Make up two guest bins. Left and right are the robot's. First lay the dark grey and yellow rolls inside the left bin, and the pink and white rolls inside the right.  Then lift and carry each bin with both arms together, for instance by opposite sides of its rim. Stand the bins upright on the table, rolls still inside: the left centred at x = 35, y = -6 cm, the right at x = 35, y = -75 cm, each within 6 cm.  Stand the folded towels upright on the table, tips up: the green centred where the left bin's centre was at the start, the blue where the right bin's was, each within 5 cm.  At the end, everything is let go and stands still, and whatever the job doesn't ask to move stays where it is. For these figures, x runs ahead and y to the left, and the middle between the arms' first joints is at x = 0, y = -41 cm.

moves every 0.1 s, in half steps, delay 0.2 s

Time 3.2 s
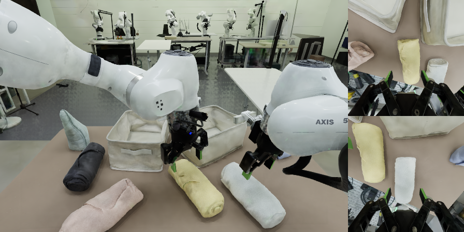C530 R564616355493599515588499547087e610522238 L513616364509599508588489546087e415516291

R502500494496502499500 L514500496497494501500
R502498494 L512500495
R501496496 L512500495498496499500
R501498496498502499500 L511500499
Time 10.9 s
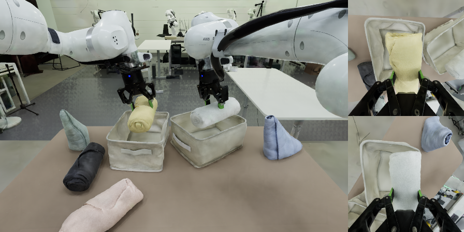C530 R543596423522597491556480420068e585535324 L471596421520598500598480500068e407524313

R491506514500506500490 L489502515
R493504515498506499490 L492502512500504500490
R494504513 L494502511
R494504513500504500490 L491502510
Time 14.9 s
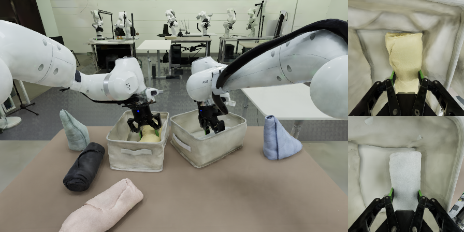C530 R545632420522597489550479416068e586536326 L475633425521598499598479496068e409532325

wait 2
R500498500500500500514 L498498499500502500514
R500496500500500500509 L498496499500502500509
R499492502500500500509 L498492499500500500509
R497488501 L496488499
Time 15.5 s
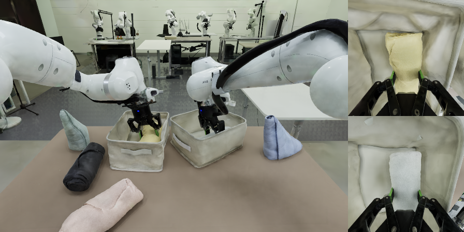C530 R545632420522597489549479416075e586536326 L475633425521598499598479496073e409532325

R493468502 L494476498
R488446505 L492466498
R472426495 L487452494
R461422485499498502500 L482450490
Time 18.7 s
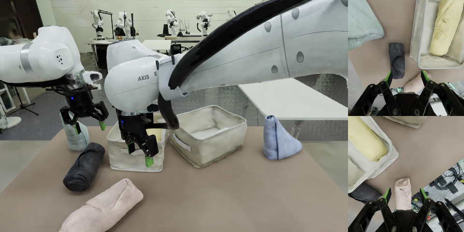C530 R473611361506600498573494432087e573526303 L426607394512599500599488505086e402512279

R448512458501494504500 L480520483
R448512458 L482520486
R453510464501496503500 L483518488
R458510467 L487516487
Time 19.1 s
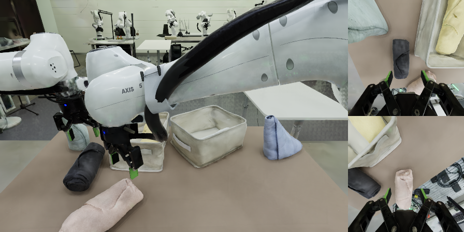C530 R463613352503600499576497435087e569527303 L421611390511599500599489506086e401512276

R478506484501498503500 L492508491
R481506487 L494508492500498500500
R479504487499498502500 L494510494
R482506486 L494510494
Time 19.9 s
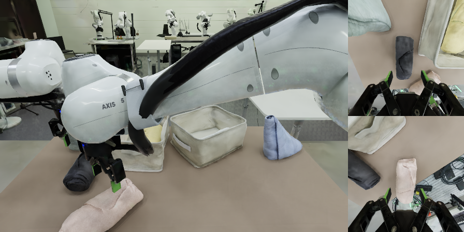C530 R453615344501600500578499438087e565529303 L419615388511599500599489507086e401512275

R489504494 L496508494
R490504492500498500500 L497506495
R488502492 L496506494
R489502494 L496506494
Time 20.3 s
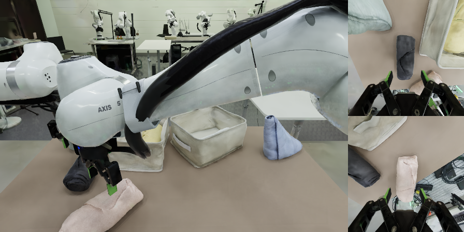C530 R451616342500600499579499439087e564530303 L418616387511599500599489507086e401512274

R491504495 L497506495
R496502499 L499504497
hold
hold
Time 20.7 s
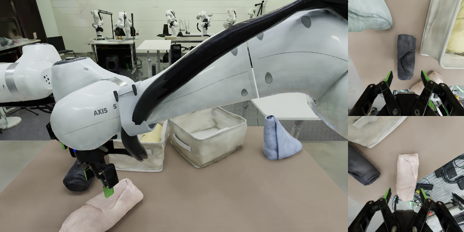C530 R450616341500600500579500439087e563531303 L417617386511599500599489507086e401512274

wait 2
R499522496500506500500 L502522501502504501500
R499544489500510500500 L503542505502510501500
R499558485501512503500 L504558508499510502500
R499554489501510503500 L503556509499508502500
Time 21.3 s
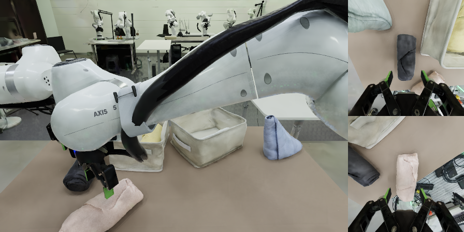C530 R450620340501600499577499436087e563531304 L417620386511599501599489503086e401512276

R502542494 L503544505
R503538499 L504538501
R498532499 L502530501
R499528502 L503528503
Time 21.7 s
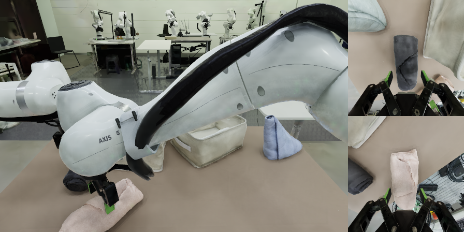C530 R450630338500600500574500433087e562532304 L417631387510599500599490500086e401513281

R499522502 L504524501
R499520502 L504520501
R498516499500502500460 L504518501500502500460
R498514499500502500460 L503516503500500500460
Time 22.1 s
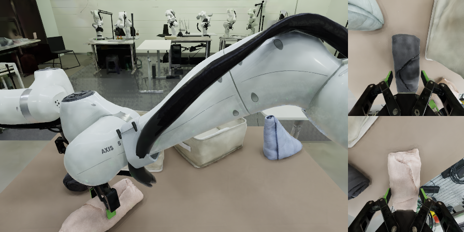C530 R450635338500600500574500432086e561533305 L418635387510599500599490499085e401513284

R500508500500500500460 L502510501500500500460
R500506500500500500460 L500506500498500499460
R502508501500500500460 L501506498498500499460
R502508501500500500460 L501506498498500499460
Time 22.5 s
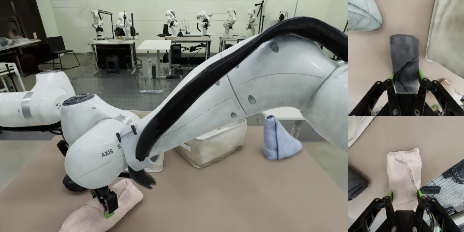C530 R450635338500600500573500432068e560533305 L418636388510599500599490499066e401513284

R502494501500500500460 L501492498500500500460
R502478501 L501478498
R502456501 L501456498
R501438498 L502440501
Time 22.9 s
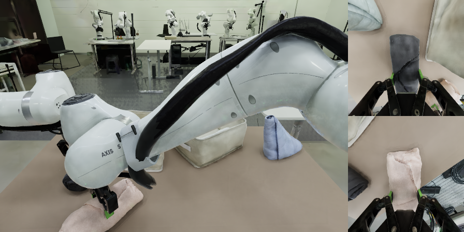C530 R450634339500600500573500432068e561533305 L418635387510599500599490499066e401513283

R501444496 L502446501
R501462496 L500462500
R500484500 L500484500
R500492500 L500492500
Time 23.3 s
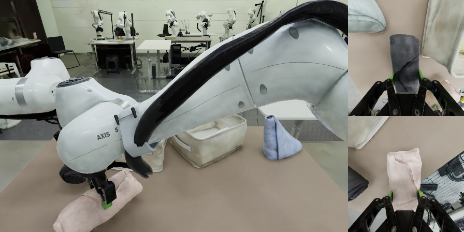C530 R450625338500600500573500432068e562531303 L418625387510599500599490499066e401512279

R500494500
R500496500
R500496500
R501496498
R500496500
hold
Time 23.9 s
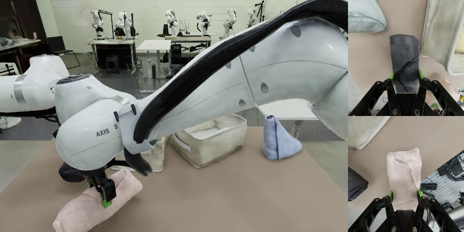C530 R450624339500600500573500432068e562531303 L418624387510599500599490499066e401512278

hold
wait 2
R513484511 L503488505
R527470521502502501490 L505474510499500504490
R542462533504504501490 L508464513
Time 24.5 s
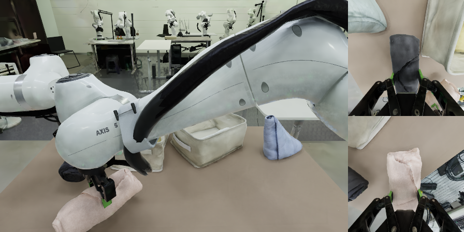C530 R452622340500600500573500432068e564529302 L418623388510599500599490500066e401512278

R546468534 L510466514498502506490
R547474536501504503490 L512462521501502504490
R548470541501504503490 L514454528500500506490
R548468539503504503490 L519450531500500506490
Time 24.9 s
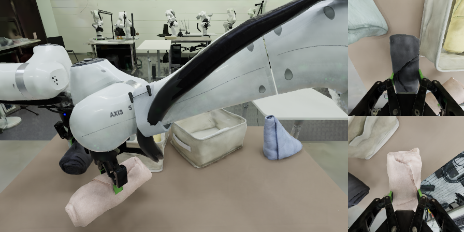C530 R461615348499600502571502430068e570525299 L421614391507600500600493499066e401512279

R545470536503504503490 L520454530498502508490
R546472538501504503490 L522458530499502508490
R548472541501504503490 L522458530499500508490
R546474540502504501490 L524462529500500506490
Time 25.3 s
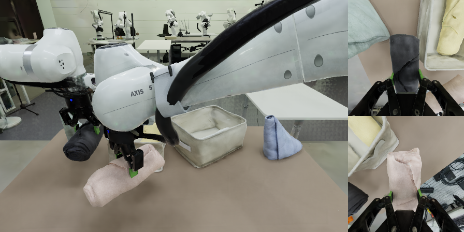C530 R469609355497600503569504428068e575522296 L424606396502600500600498498066e402513282

R546474538504504501490 L527468528498500506490
R545476542503504503490 L527478528498500506490
R546476545503504503490 L527482526498502506490
R546480546501504503490 L528488524501502504490
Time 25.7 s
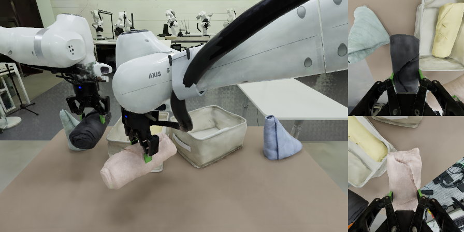C530 R480602365496600506566507426068e580519293 L430598402497600500600503498066e402514288

R544482546502504501490 L529490522501500504490
R545484548502504501490 L531494521500500506490
R543482548504504501490 L535496522498502506490
R543486548503504503490 L534498524500502506490
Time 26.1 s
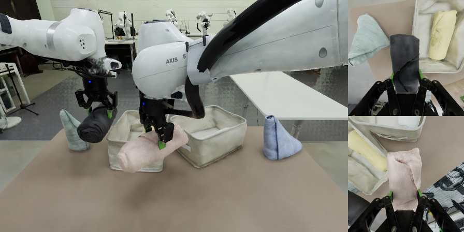C530 R489599374495600507564509424068e583518292 L435596406493600500600507498066e403515293

R543486550503504503490 L532500523
R544490552501504503490 L532500523501500504490
R540492551501504503490 L534500524498500506490
R540492553501504503490 L534502524498500506490
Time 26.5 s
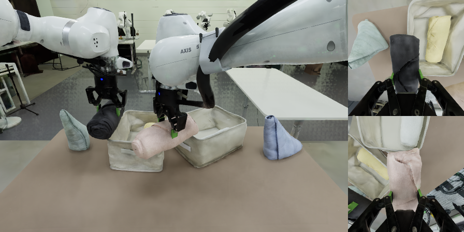C530 R498596384494599509561511422068e586518292 L441596410490599501599510497066e405517300

R539494555504504501490 L536504524499502504490
R538494557504504501490 L532502525501502504490
R541496555504504501490 L531500523
R541498555 L531502521499500504490
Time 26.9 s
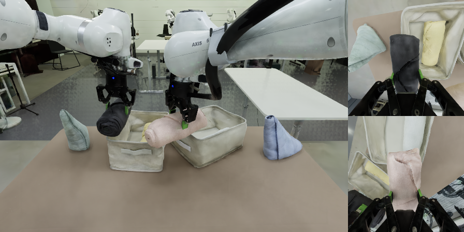C530 R507594395493599511559513420068e587518294 L448596415486599501599514496066e407520307

R541500555501504503490 L527504519
R540500557501504503490 L527504521499500504490
R540500557503504503490 L525502519
R541502555503504503490 L522502516501502504490
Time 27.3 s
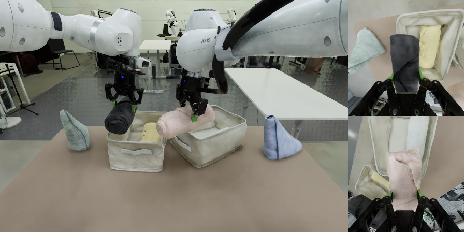C530 R516594406492599513556515419068e588519298 L453596418484599500599516496066e409524313

R540504553503504503490 L520502515
R541506553502504501490 L519502513
R541506555502504501490 L518502514
R538508550502504501490 L513504513
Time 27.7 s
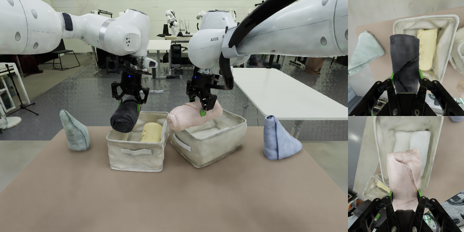C530 R525594417491598515553518417068e589520302 L457596421481598501598519496066e412527317

R534508545 L513504511499500502490
R517504525 L509502505
R512504523501502503490 L510502508
R516504522 L508502507
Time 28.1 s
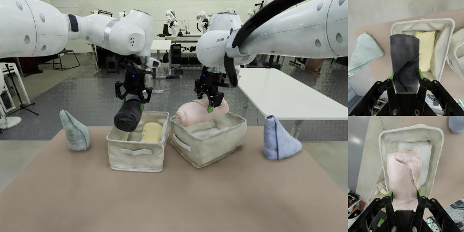C530 R532596425491598516552519416068e590522306 L460597423480598501598520496066e413529320

R516506522 L506504506
R509506518 L509504505
R506504515502502501490 L506502506
R510502514 L506502506
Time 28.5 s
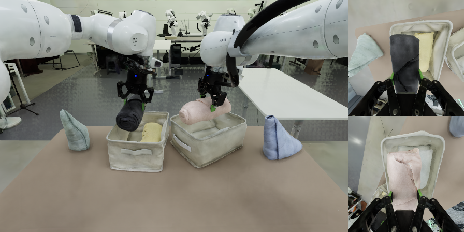C530 R535596429490598517551519416068e590523308 L461597424480598501598520496066e414530321

R510504514 L506502506499500502490
R505506512 L507502504
R505504512 L507502504
R506504513 L506504506
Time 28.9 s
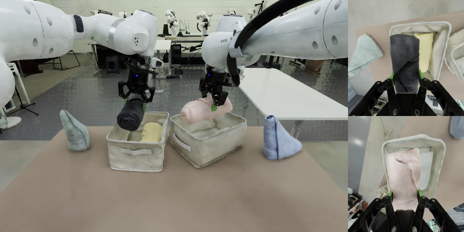C530 R537597431490598517550520416068e590523309 L462597424479598501598521496066e415531322

R508502513 L506504508
R503502509 L507504504
R501504504 L503502503
hold
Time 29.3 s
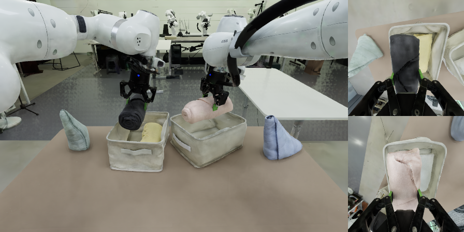C530 R539597433490598518550520416068e590524310 L463597425479598501598521496066e416532323

hold
hold
hold
hold
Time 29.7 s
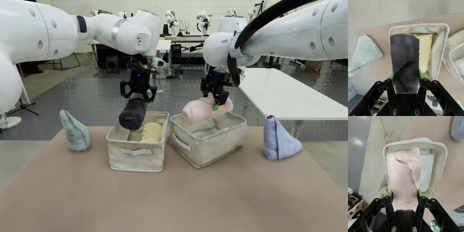C530 R538597433490598517550520416068e590524310 L463597425479598501598521496066e416533323

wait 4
R496522505500502500490 L494524498
R493544508 L490546497
R490566511502502501490 L484568497
R492566512 L482568496
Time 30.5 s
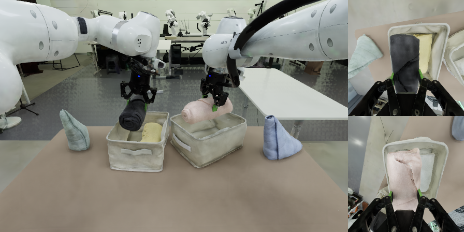C530 R538601433489598517549520415068e590525311 L462602426479598500598521496066e415533323

R494564511 L482566496
R496564513 L484568497
R496562513 L486562498
R496552511 L486556498
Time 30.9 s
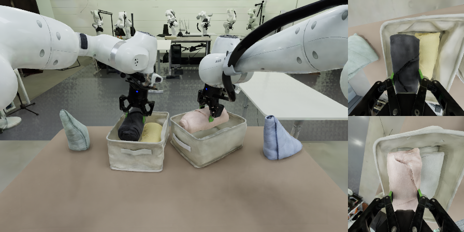C530 R536615436489598518548521415068e589528316 L459616425480598500598520496066e414532323

R498528506 L492532499
R499522504 L491526501
R499524504 L491524501
R499524504 L492526499
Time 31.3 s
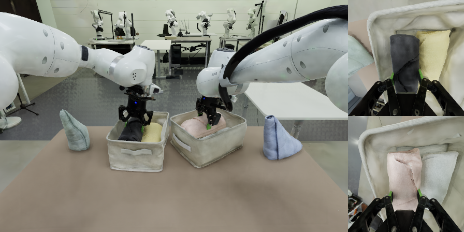C530 R535623437489598518548521415068e588530319 L457624425480598500598520496066e413532324

R500520506 L494522500
R501512503 L494514500
R499514502 L494516500
R499516504 L494518500
